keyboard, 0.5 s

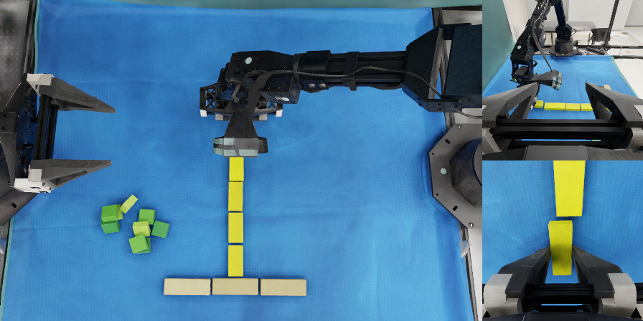R 17 785 282, 2 100 1, -100 2 0, 27. L -173 523 159, 99 10 0, 0 -1 -100, 67. Camera 801, 2 97 23, 100 -2 0

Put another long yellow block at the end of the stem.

R> x13
